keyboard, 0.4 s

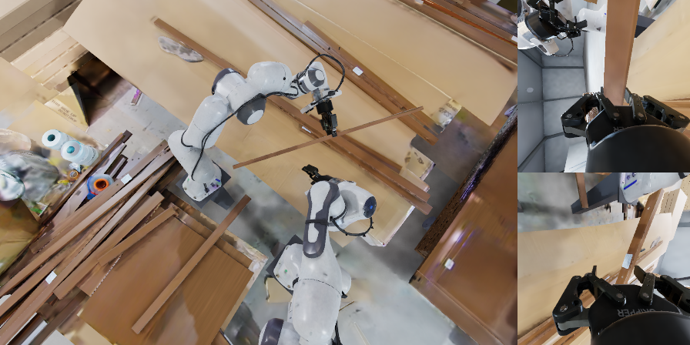R 219 991 238, -37 79 48, -54 -61 58, 84. L 359 1046 451, 29 32 -90, -10 95 30, 50. Camera 1602, 0 97 25, 100 0 0

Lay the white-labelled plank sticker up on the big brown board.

R> d44 r8 w33 i8 e1 j7 L> a9 r2 w2 k8 q6 l3 x40
